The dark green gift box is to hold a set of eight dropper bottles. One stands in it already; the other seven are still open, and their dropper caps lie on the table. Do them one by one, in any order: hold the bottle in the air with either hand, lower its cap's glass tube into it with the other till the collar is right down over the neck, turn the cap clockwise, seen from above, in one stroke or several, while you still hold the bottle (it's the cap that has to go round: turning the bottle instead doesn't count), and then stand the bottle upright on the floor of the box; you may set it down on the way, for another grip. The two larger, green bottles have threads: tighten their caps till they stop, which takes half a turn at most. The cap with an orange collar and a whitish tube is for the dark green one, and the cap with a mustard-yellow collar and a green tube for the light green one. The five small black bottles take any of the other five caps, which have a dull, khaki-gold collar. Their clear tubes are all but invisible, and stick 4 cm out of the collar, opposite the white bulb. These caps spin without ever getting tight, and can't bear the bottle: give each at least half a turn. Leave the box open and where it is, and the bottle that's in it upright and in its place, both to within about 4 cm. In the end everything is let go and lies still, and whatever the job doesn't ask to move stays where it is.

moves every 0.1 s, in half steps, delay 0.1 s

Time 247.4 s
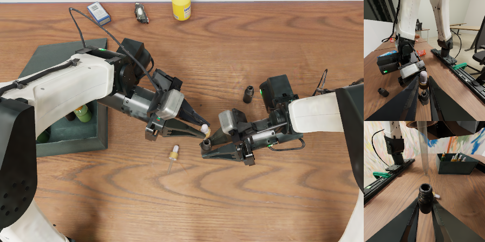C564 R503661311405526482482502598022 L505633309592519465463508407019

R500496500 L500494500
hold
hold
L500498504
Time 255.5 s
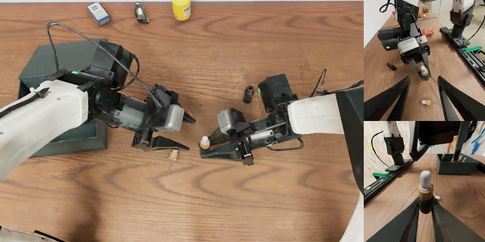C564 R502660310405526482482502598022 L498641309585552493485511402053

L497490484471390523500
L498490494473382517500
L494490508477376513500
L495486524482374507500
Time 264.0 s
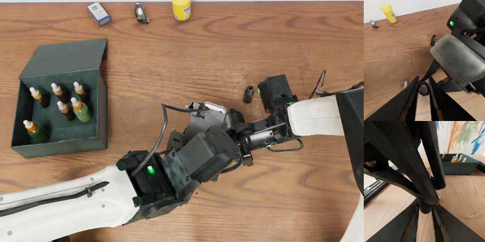C564 R502660310405526482483503598022 L506649315528566570592501462019

L500500500500500502491
L500500500500500500491
L498500500500504500490
L494500498500506498490
L498500498500506500524
L500506494498506502524
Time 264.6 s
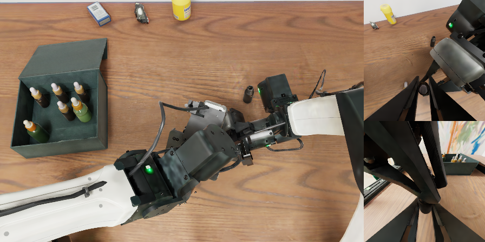C564 R502660311405526483483502598022 L506647315530565570592500461025

L499508488498506504515
L499502484
L491496480498502502512
L487490477496502502512
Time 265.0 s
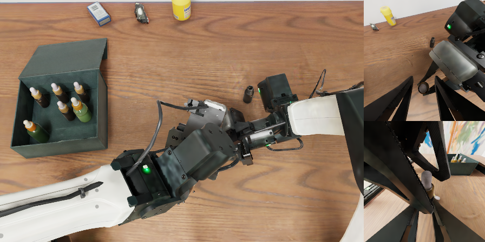C564 R502660311405526483483502598022 L506647315530565569591501460047

L480476467496500502506
L476464461
L485458473502516494500
L489460486504532490500
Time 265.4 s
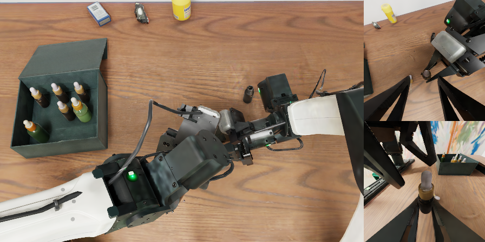C564 R502660311405526483483502598022 L502641309531567568590501457052

L500506500500540500500
L506558508495540512500
L519592511489534519494
L523598511487526519494
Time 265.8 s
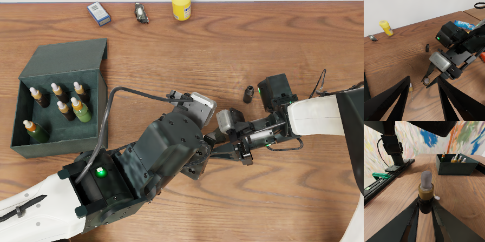C564 R502660311405526483483502598022 L504638314544562565583499445050

L520586503491518512488
L512576495492512508491
L499562488492508508500
L491554486490506510500
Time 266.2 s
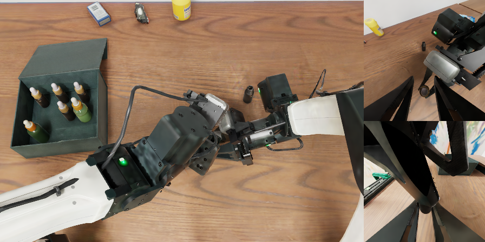C564 R502660311405526483483502598022 L508644316547563562580500440039

L489544486492504508500
L489542488492504508500
L489542488492502508500
L489542488492502508500
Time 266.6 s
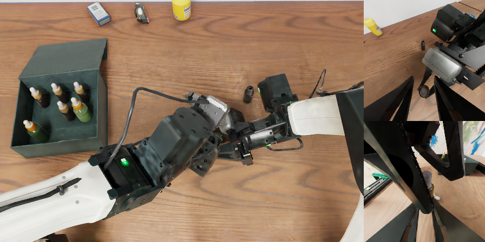C564 R502660311405526483483502598022 L508646316547563561579501439039

L492534490492502506500
L496520494
L498508498
L500504498
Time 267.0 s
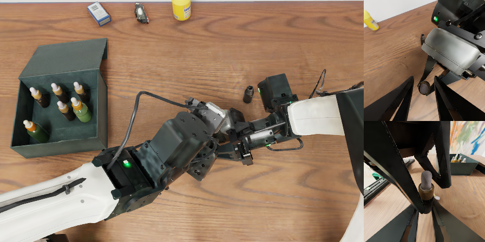C564 R502660310405526483483502598022 L507650314546566559579501438039

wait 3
L496498492
L491496486
L491496488
L494488492
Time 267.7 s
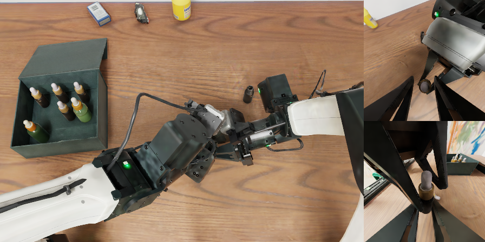C564 R502660310405526483483502598022 L506651314545567558578501438039

L498488494
L498488494
L498490494
L498490494
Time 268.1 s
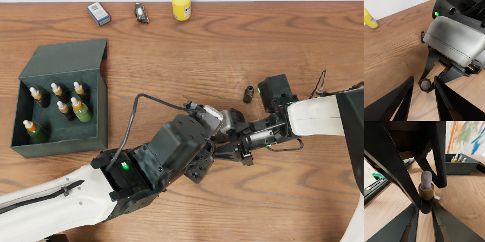C564 R502660310405526483483502598022 L505651313545567558578501438039

L500490496
L500494498
hold
hold
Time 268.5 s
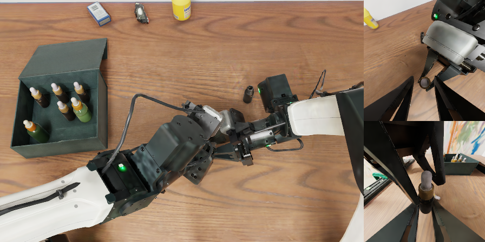C564 R502660310405526483483502598022 L505650313546567558578500438039

hold
L500498502502500500470
L500498502502500500470
L500500502502500500487
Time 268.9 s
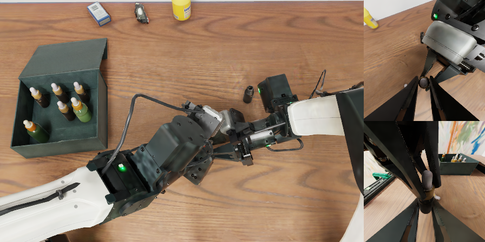C564 R502660310405526483483502598022 L506650312547567558578500438019

L496500504502498502491
L498500504502498500491
L498500502500498500491
L494508500500508500490
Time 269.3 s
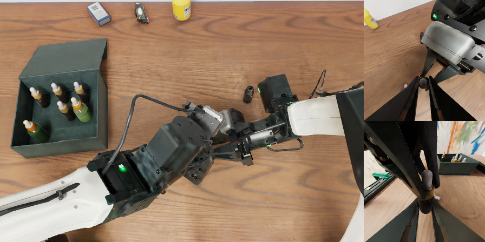C564 R502660310405526483483502598022 L505650313546567558578500438019

L490516498502518500490
L498512498500540500490
L504506500500554504490
L504506500500566506490
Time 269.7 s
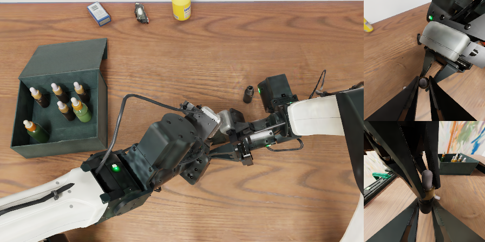C564 R502660310405526483483502598022 L506650312554565553571498430019

L504504498502572506490
L504504500504574504490
L502502500506576504490
L502502500506576504490
